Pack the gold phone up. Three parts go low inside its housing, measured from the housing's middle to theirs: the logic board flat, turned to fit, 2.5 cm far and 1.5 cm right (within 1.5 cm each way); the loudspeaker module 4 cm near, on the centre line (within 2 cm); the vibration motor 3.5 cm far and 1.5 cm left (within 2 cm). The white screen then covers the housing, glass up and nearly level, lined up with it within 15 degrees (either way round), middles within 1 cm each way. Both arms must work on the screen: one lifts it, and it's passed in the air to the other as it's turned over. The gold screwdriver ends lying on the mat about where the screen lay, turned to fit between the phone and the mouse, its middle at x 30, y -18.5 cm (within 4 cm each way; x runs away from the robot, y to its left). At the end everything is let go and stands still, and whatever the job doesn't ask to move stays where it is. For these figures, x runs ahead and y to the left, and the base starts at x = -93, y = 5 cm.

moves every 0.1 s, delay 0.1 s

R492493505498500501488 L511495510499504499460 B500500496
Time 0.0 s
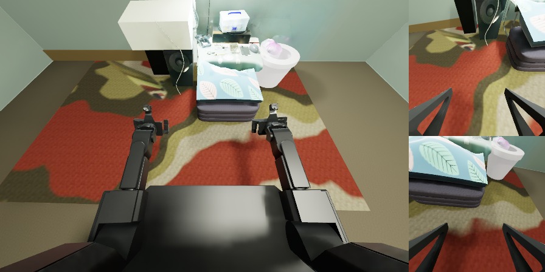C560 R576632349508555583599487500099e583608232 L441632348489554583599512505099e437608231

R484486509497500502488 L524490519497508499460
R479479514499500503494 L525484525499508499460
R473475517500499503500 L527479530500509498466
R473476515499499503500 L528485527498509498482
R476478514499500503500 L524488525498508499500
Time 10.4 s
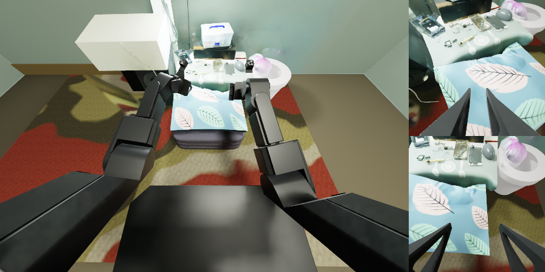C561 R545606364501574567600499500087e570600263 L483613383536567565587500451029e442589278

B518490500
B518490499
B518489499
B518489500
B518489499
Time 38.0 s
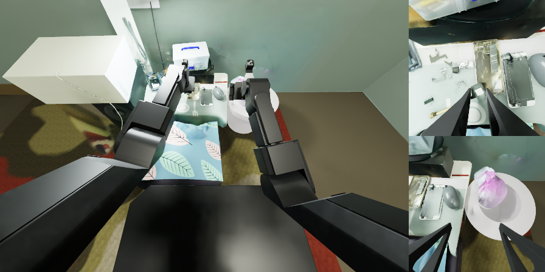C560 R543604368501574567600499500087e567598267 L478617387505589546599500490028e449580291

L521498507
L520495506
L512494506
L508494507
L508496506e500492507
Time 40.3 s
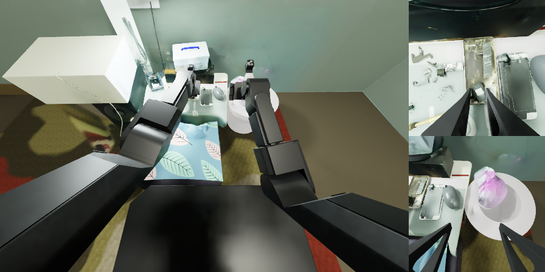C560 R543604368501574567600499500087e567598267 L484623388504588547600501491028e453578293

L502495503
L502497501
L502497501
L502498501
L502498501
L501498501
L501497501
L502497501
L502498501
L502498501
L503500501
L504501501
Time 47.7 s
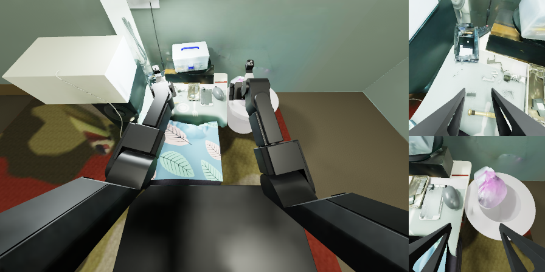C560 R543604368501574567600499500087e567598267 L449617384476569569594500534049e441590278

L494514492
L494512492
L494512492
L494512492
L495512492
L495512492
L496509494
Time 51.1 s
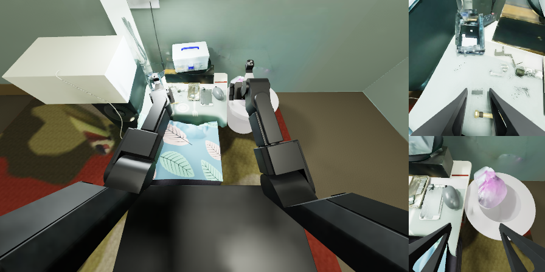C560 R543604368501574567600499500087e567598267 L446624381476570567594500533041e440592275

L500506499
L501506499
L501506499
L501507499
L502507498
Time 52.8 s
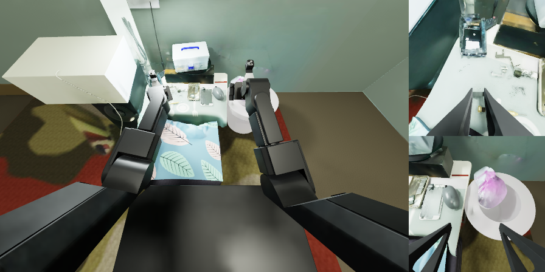C560 R543604368501574567600499500087e567598267 L445620381477571567594499533021e439591275

L531484522504510501490
L532484524504509500490
L540486526504510500490
L544489524503511500490
L544488525504511500490
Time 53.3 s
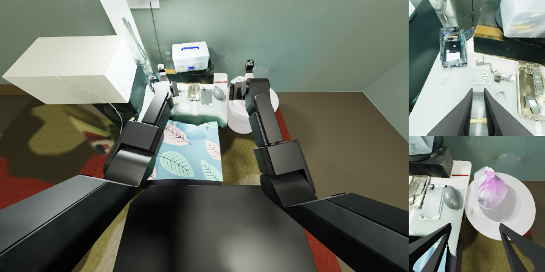C560 R543604368501574567600499500087e567598267 L456617389486567573598500519021e441588280

L540488525504511500490
L539489523502510500490
L540488524503510500490
L541488524503510500490
L536489520502509501490
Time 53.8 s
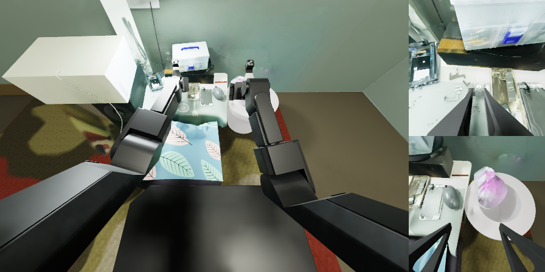C560 R543604368501574567600499500087e567598267 L470616399499564577600499502021e446582288

L528489515502507501490
L522494512502505501490
L522498511502505500490
L524498510501505500490
L520493508502504500490
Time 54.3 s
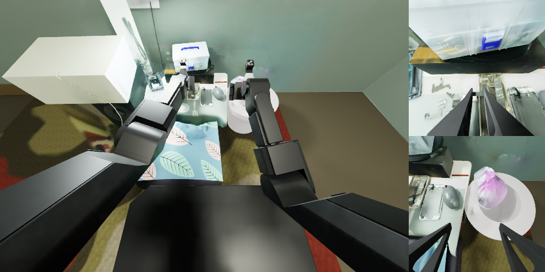C560 R543604368501574567600499500087e567598267 L478618404505563578600500494021e450577294

L515492507502502500490
L512494506
L513495505
L514494505
L514493506502502500490
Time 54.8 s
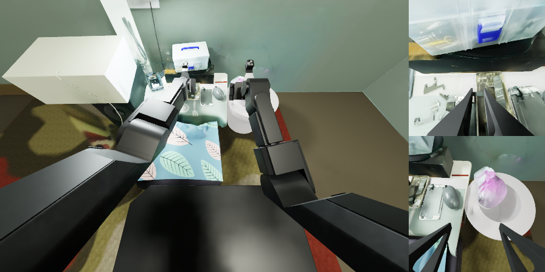C560 R543604368501574567600499500087e567598267 L478622404505563578600500493021e451575295

L514492506e504489509
L514488507502502500490
L509486507503503503490
L506487507502502502490
L507487507502502502490
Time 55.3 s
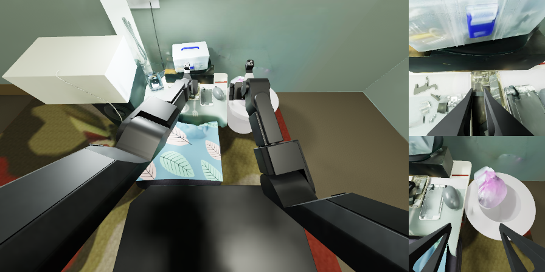C560 R543604368501574567600499500087e567598267 L481624404508563577600498492021e452574297

L507486507503501501490
L507485507503501501490
L507486506503502501490
L507486507503502501490
L508487506
L508487506
L508486506
L508486506
L508487506
L508488506
L508487506
L507486506
L508486506
L508487506
L508487506
L508487506
L508486506
L508486506
L508487506
L508487506
L508487506
L509487508
L510488510502502501490
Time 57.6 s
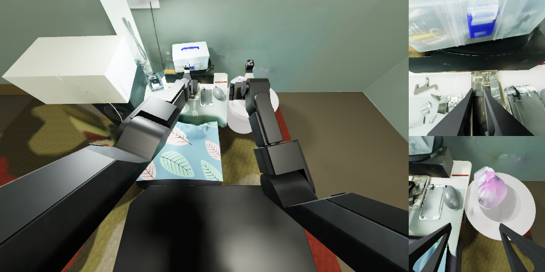C560 R543604368501574567600499500087e567598267 L481624404507563578600498492021e452573297

L508489511
L512489510
L515489507
L515489505
L513489505502502500490
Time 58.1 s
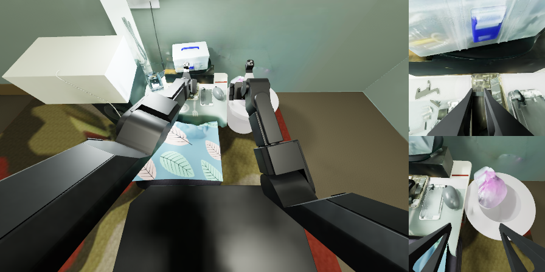C560 R543604368501574567600499500087e567598267 L480624406506563578600499492021e453570299

L512488506502502500490
L512488505
L511487505
L512487506502502500490
L511487506502502500490
L511487506
L511486506
L511486506
L511486506502502501490
L511486506502502500490
L511486507503502500490
L511486507503502500490
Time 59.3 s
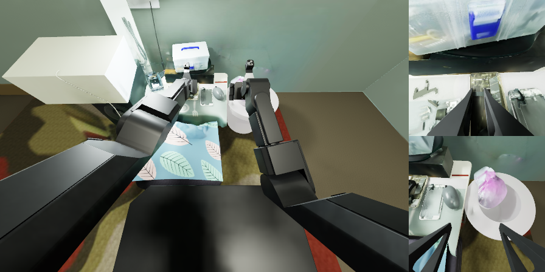C560 R543604368501574567600499500087e567598267 L480624406507563577600499492021e453570299

L511486506
L511486506
L511485506
L511485506
L511486506
L510486506
L510487506
L510486506
L510486506
L511486506
L511485506502501501514
L512483506502501501508
L514472505503502500505
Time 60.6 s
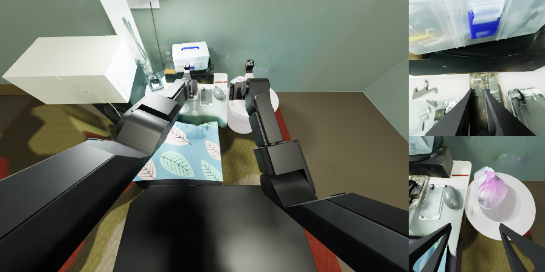C560 R543604368501574567600499500087e568598267 L480625406507564577600499492026e453570299

L514461504503502500500
Re506497504 L510456502505503499540
Re507497504 L503465496504502499540
L487475488501500493540
R499497502 L484477484499499487528
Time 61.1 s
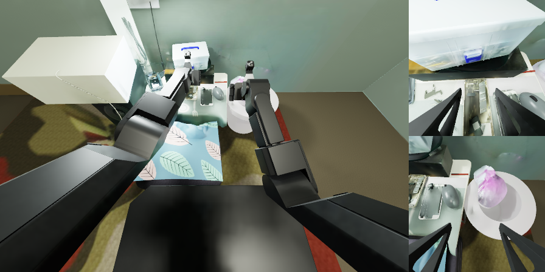C560 R543605367501574567600500499087e568598267 L483611405511564576599495490069e450574296

R484501505499499500500 L480477484499498486516
R470504508 L482476486500498487505
R461506508 L487478489501499489500
R456508505498498501500 L487481487500499489500
R460509506e482491516 L485483485499499488500
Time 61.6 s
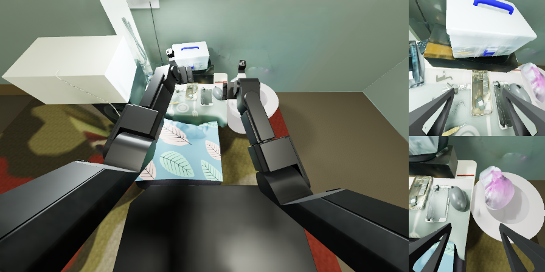C560 R534606370501575567600500499087e564596270 L474605396523565573596472495091e441582287

R462508507498499500500e487489518 L484484487500498490500
R462508507497497499500 L482484487500498490500
R459509507497498500500 L485482485499499488500
R460509505 L483483486499498490500
R462509505 L490488493501498495500
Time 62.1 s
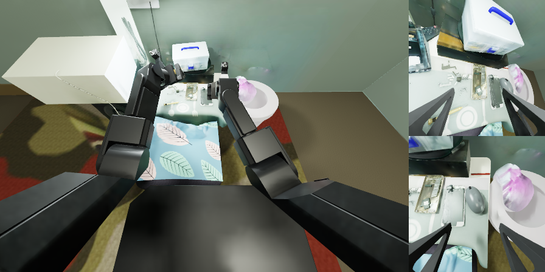C560 R518610373500576565600501499087e555592277 L466600389535563570588452499091e436586281

R468509505e486486517 L498492499
R470509504498499499500e490485518 L503495500
R481504503499498497500 L503496500
R489509501 L503496500
R490512500 L503496500
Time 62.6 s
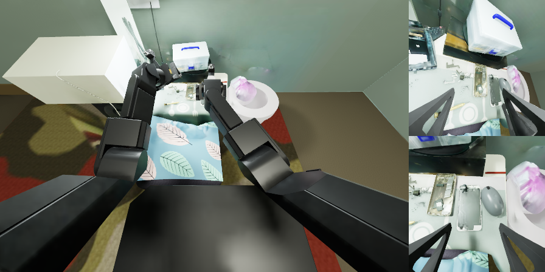C560 R508613376501577564600500499087e549588282 L464599388536562570586450500091e435587279

R490514498e501494506 L503497500
R491509498e504493508 L503498500
R498504502501498497500 L503499499
R505505504 L502499499
R504510501
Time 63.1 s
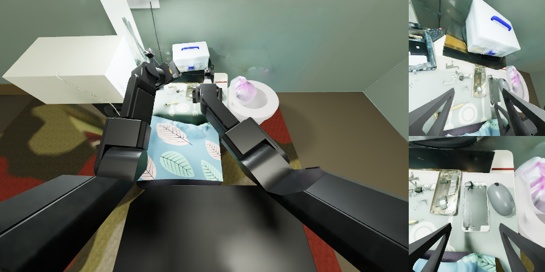C560 R504617375499577564600501500087e549587284 L464598388536561571586450499091e435587279

R503511500
R502512499e506495506
R502510499e507494508
R506504502500499496500
R504499503
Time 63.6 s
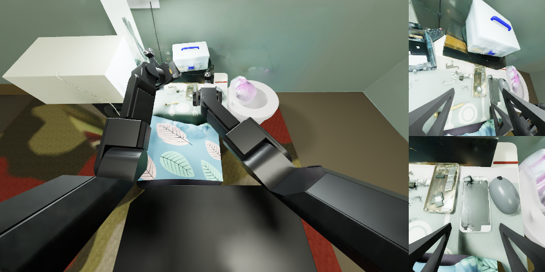C560 R504621375499577563600501500087e551586285 L464598387536561571586450500091e435588279

R501499502
hold
hold
hold
hold
hold
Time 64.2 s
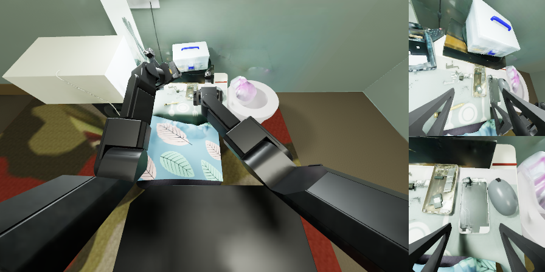C560 R504621375500577564600500500087e551585285 L464598387536561571586450500091e435588279

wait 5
R499502501
R498505501
R497507500
R496507499
R495507499e500496504
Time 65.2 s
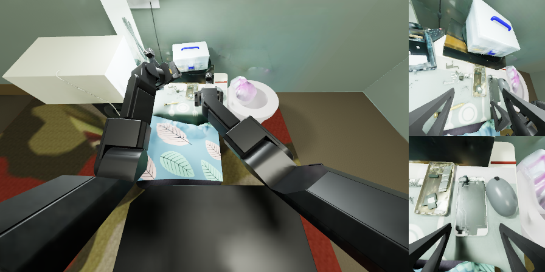C560 R506623376501577564600499499087e551585286 L464598387536561571586450500091e435588279

R494506498e501496505
R498503501
R502504501
R502505500
R501505500
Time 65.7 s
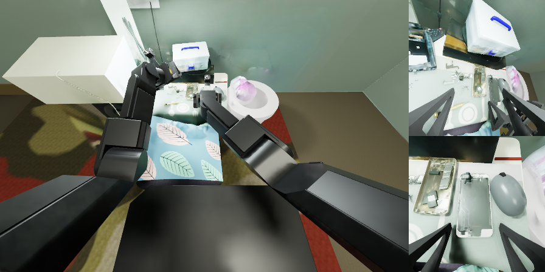C560 R504626376500577563600500500087e551584287 L464598387536561571586450500091e435588279

R500506499
R500505499e502497503
R500505498e502497503
R500500500500500500500
R500500500500500500500
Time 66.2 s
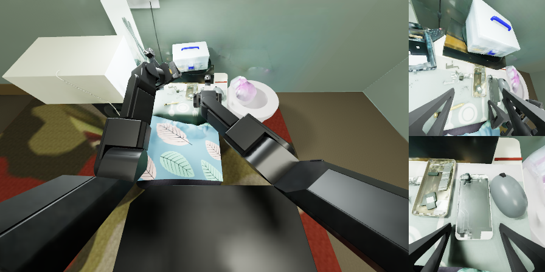C560 R504626377500577564600501500087e552583288 L464598387536561571586450500091e435588279

R500501498
hold
R498501498500500500488
R497501499500500500488
R496501498500500500470
R496501498500499500477
R495501498500499500485
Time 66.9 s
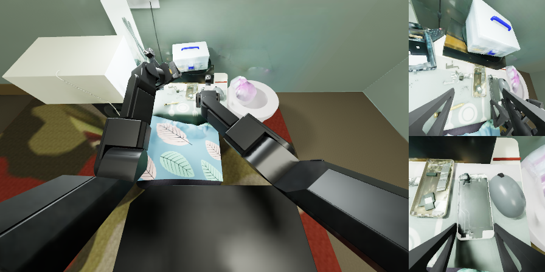C560 R505626377500577564600500499067e552583288 L464598387536561571586450500091e435588279

R496501498500500500485
R495501497499499500486
R496491497
R496481496
R497474497
R496468500503499502490
